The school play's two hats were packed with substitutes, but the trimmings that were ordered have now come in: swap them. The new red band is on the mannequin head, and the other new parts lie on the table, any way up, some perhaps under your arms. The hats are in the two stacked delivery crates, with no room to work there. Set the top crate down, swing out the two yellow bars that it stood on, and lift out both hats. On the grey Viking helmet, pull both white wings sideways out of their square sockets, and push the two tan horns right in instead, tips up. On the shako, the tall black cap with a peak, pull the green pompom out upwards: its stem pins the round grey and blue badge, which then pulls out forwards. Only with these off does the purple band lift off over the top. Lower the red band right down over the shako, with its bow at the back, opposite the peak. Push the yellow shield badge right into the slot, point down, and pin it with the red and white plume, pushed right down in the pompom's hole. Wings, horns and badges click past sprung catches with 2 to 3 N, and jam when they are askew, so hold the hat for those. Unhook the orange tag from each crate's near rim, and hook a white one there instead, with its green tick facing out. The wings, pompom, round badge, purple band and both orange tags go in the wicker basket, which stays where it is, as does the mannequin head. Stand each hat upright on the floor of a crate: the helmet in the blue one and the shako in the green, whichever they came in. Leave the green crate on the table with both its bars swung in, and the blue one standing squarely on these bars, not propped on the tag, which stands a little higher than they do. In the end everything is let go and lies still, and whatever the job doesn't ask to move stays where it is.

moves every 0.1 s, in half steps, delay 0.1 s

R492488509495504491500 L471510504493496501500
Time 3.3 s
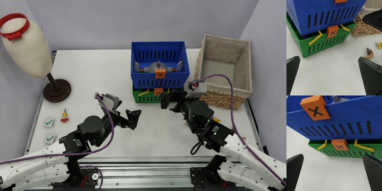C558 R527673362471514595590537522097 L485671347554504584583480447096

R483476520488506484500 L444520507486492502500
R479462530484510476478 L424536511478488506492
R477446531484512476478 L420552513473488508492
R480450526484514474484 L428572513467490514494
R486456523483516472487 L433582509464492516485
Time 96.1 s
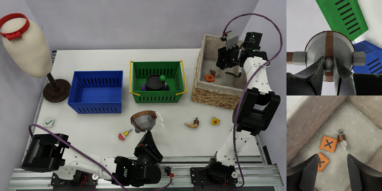C558 R594688418473565570590492543046 L505696325546532583452588493015

R447426438500498506500 L495520480519504515490
R444442429495500507500 L494520478519502512490
R441452422491500508500 L491526475519502512490
R434454411490500507500 L491522481515500511490
R436450410491502505500 L492512494511498506490
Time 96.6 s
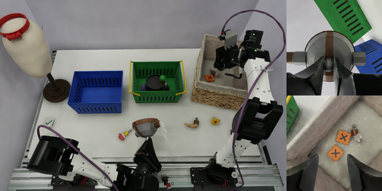C558 R586679408469567568590496544046 L505701319549528582444582505015

R440458412490502507500 L490500504508494500490
R441464410488504505500 L488498505507494499490
R444470411487504506500 L488502505507494502490
R445476412486504505500 L488504505505494503490
R444476411484504506500 L490506504505496503490
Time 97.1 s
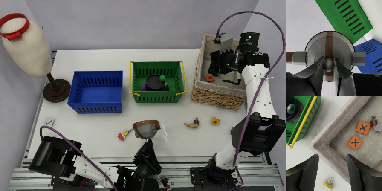C558 R575673393466570563589502546046 L505701319549526583444582507015

R443478409484506506500 L494504503
R447480411484506506500 L496504501
R445482409483506505500
R447482408481506506500
R448486412481506506500
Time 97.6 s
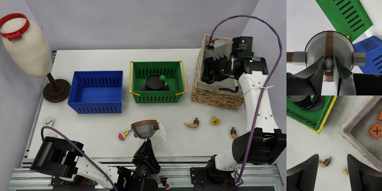C558 R565671380463574557589509546046 L504702319547525585443582508015

R447490408478506506500
R448490407478506506500
R450490411478506506500
R450490408478508506500
R450490408478508506500
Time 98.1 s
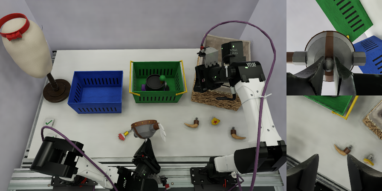C558 R554669365460579547587517545046 L504702319547525585443582508015

R452492411478508506500
R451492412476508506500
R451494412473508506500
R452494417473508506500
R451490415474510507500
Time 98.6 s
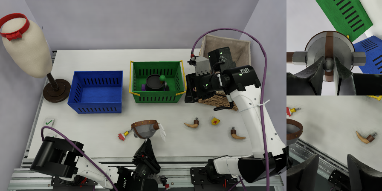C558 R542669351457583535586527543046 L504702319547525585443582508015

R451484415475510509500
R451480418475510509500
R446482419472510511500
R443484425470510511500
R446484433471510513500
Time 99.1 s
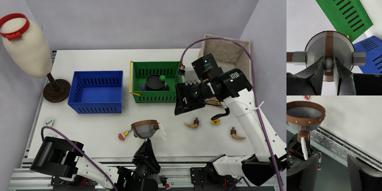C558 R531669337453586520585537537046 L504702319547525585443582508015

R443494446471510513500
R444500459471508513500
R447508467471506513500
R455512476475504511500
R461512487482504510500
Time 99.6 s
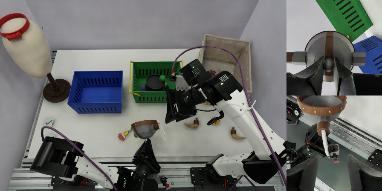C558 R522670329450586508584546528046 L504702319547525585443582508015

R466510492490502509500
R469508495495502510500
R470508497497500508500
R472508498498500507500
R473506500498500507500
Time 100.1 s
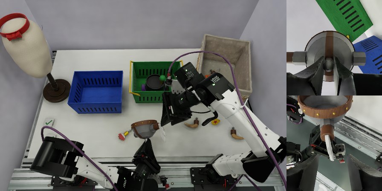C558 R519673328449586503584549523046 L504702319547525585443582508015

R475508499498500507500
R477506499498500507500
R482500498
R485494498
R486494496
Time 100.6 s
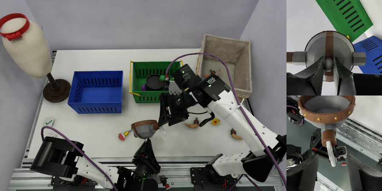C558 R517676328448585503583550522046 L504702319547525585443582508015

R488494495
R489494494
R490494495
R495496497
hold
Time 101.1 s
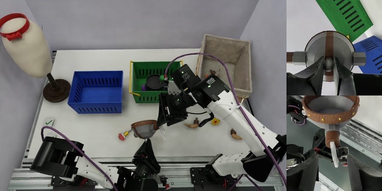C558 R515675328446584502582552523046 L504702319547525585443582508015

hold
hold
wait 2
R496508504507498502500
R490518507511496506500
R484522509514494506500
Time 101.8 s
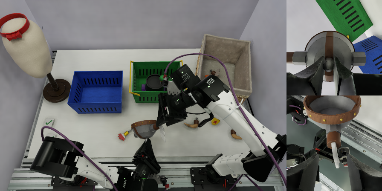C558 R515676327446584502582553523046 L504702319547525585443582508015

R482518510515496508500
R482508513514498506500
R482506513511500506500
R488504514510502505500
R489506512508502503500
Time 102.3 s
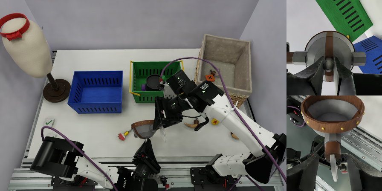C558 R511681328443582503580554527046 L504702319547525585443582508015

R495502510507502502500
R498498510506502500500
R501496510506502500500
R502496509506502500500
R502496509506502500500
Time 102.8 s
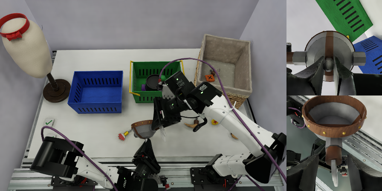C558 R510682328442582503579555527046 L504702319547525585443582508015

R502496509506502500500
R503496506504502499488
R503496506504502499488
R504496504504502499491
R503496503
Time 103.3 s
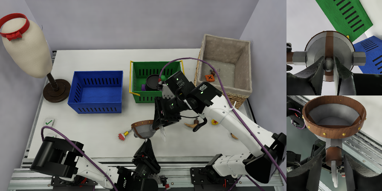C558 R510682328443582504579554528035 L504702319547525585443582508015

R503496503
R501496501
R500498500500500500465
R499498501500500500465
R499498501500500500477
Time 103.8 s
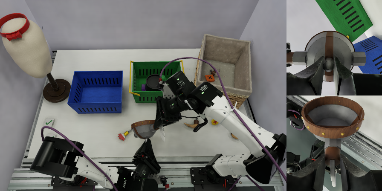C558 R511682329443582506580554528024 L504702319547525585443582508015

R499498501500500500477
R499498501500500500477
R507478493503502500490
R518456487504504499490
R532438485504504499490
R543424483
R535442485
R526472484
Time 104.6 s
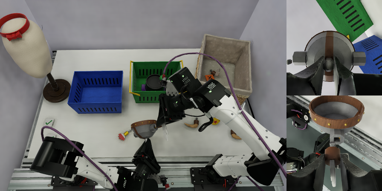C558 R513673328443581510580553528024 L504702319547525585443581508015

R518502484493496495490
R509510484493494495490
R505508488495494497490
R505506490496494498490
R503506492496494498490
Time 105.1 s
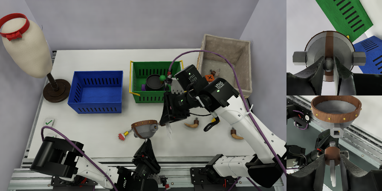C558 R516671328443582511581552527024 L504702319547525585442581508015

R502504493
R499504496
hold
hold
hold
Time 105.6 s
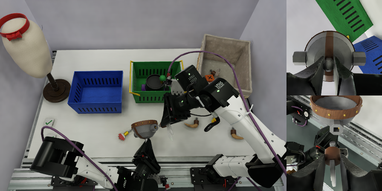C558 R516671326443582509580553529024 L504702319547525585442581508015

hold
hold
hold
hold
R519488512503502500490
R538476522
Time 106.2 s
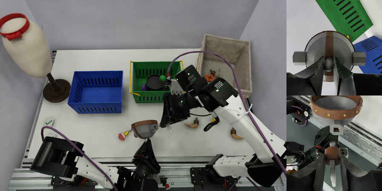C558 R516671326443582508580553528024 L504702319547525585442581508015

R557464537511504501490
R568456546518504500490
R564460539520500498490
R563468543523498496490
R560474549526498493490
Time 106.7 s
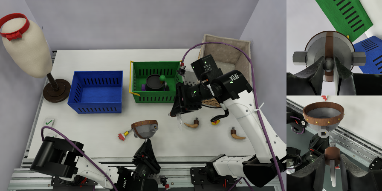C558 R527665336444581519582551526024 L504702319547525585442581508015

R561478556527500492490
R543484539522498494490
R543484545525500491490
R545486551525500489490
R554482567529504487490
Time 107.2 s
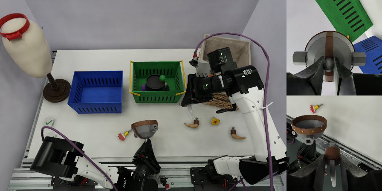C558 R537663345448580530585544529024 L504702319547525585442581508015

R544484558525504489490
R546486563526504487490
R549486569529504485490
R559484584532506482490
R550486574529508485490
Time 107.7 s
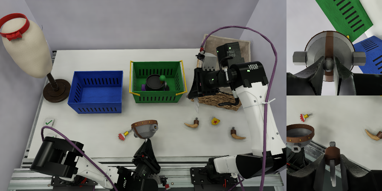C558 R545663354453579538587537531024 L504702319547525585442581508015

R551486575528506483490
R552486577529506482490
R562486587529508479490
R553486574525508483490
R554486575525508480490
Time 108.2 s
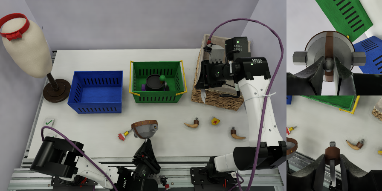C558 R555664366460578548591528530024 L504702319547525585442581508015

R557484578525508480490
R565484587527508479490
R553484571524508481490
R557488573524508481490
R558488574522508480490
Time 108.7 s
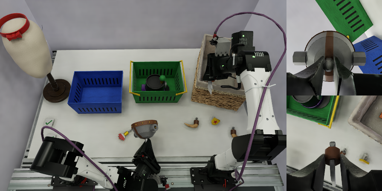C558 R564665377468578554594519527024 L504702319547525585442581508015

R566490586524508479490
R557488573521508481490
R561492571521508481490
R561488571520508480490
R569488583521508478490
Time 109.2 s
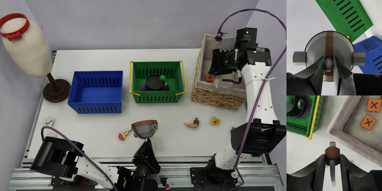C558 R573668387475577559596512525024 L504702319547525585442581508015

R556488571519506483490
R561496569518506481490
R564498566518508481490
R574500576518508478490
R559494566517508482490
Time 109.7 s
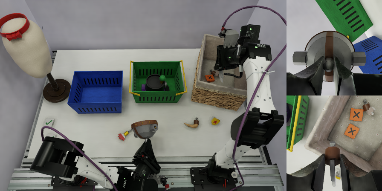C558 R582672397481576562597505523024 L504702319547525585442581508015

R559502566517508482490
R562506563517508482490
R571512570517508480490
R558508558515506484490
R554520554514506482490
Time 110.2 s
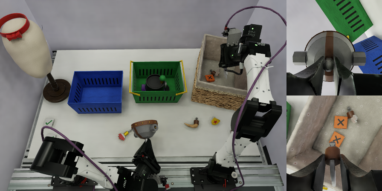C558 R591678406487576564598499521024 L504702319547525585442581508015

R553526550515506484490
R555540550514506482490
R545568538508506485490
R531584529505506488490
R522588521505506488490
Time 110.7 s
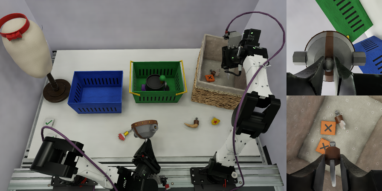C558 R598689411491576565598494520024 L504702319547525585442581508015

R518578526509506489490
R515570535513506488490
R512564540513504488490
R512562546512504489490
R511552549513504491490
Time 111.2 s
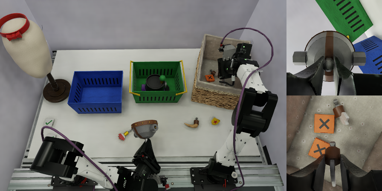C558 R599707411493578563598494519024 L504702319547525585442581508015

R510542547512504492490
R509534540512504492490
R507520534512504492490
R505516530509504492490
R504512526509504492490
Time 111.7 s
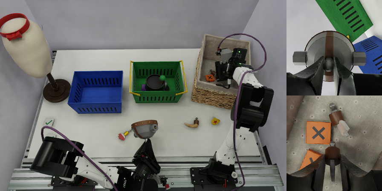C558 R600717416494577564598493518024 L504702319547525585442581508015

R504512526507504493490
R504512523507504493490
R505514520506504495490
R505514520506504495490
R502512517506504495490
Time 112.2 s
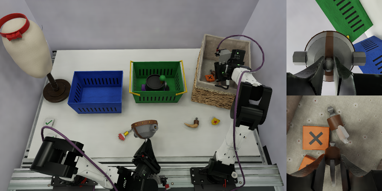C558 R601720418494576565598492518024 L504702319547525585442581508015

R502506514506504495490
R502502511506504495490
R502498511506504495490
R502498511505504493490
R501498510503502495524
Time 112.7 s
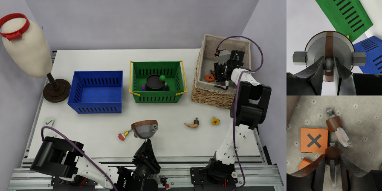C558 R601721419495575566598491518024 L504702319547525585442581508015

R501498507503502497524
R501500504501502499523
hold
R500504497
R499504496
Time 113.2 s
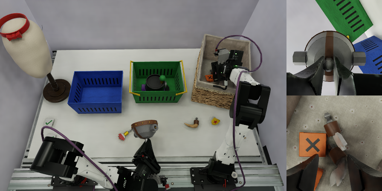C558 R601721421498574568598488517047 L504702319547525585442581508015

R499504496
R499504496
R499504496
R499504496
R499504496
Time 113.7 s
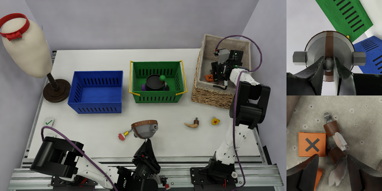C558 R602721421498574568598488517047 L504702319547525585442581508015

R499502496
R499502496
R497502497
R497502497
hold
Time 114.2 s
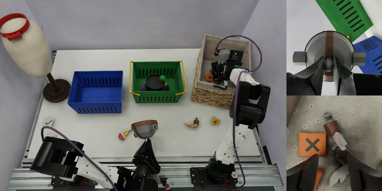C558 R601721420498574567598488516047 L504702319547525585442581508015

hold
R496478490
R497454481
R493422471
R493386466
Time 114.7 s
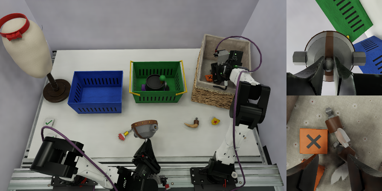C558 R601722418497576564598490517047 L504702319547525585442581508015

R492344464509500498500
R497358479513500496500
R497350481516500497500
R500358482509502498500
R503352476500504500500
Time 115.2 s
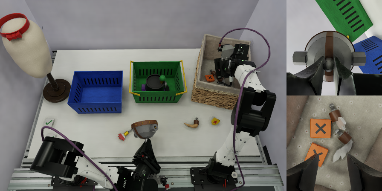C558 R600706413497576564598490517047 L504702319547525585442581508015

R510334475497508500500
R513332464493514498500
R517358423484520501500
R520392385474526501500
R519446365470526505500
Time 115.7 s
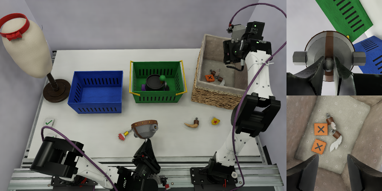C558 R600676411500575566599489512047 L504702319547525585442581508015

R516468359474524504500
R513466365484522501500
R508460398495516497500
R508468410497514497500
R509488417497512497500
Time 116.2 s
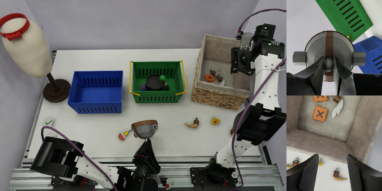C558 R602672390504584554600494502047 L504702319547525585442581508015

R511508410492514500500
R512512406493514498496
R514508407497514497500
R512510411497512497500
R513514419500512497500
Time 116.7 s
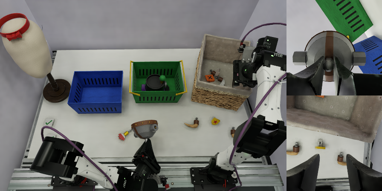C558 R602678373505589545600496496044 L504702319547525585442581508015

R515518424500510497500
R514524429500508497500
R515528433502508496500
R515530438502506496500
R516532443502504496500
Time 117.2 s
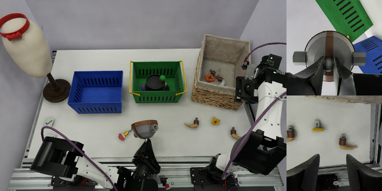C558 R603687357506592538599499487043 L504702319547525585442581508015

R517536447502502496500
R520544450503500497500
R518548451503498497500
R521554460503498497500
R521558470503496497500
